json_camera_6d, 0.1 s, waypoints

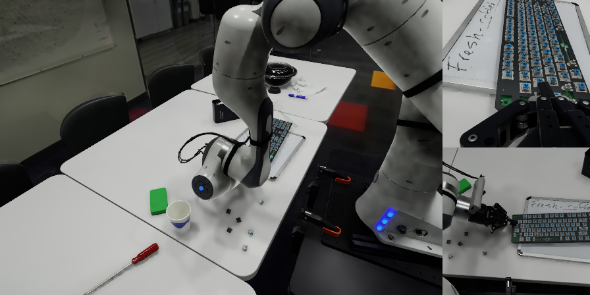R 99 71 957, 44 -11 89, 89 22 -41, 2. Camera 689, -2 -80 -60
{"arm": {"position": [0.099, 0.071, 0.957], "rotation": [0.147, -0.970, -0.195, 0.886, 0.217, -0.411], "gripper": 0.002}}

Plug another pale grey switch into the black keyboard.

{"arm": {"position": [0.115, 0.074, 0.953], "rotation": [0.208, -0.965, -0.158, 0.891, 0.253, -0.378], "gripper": 0.000}}
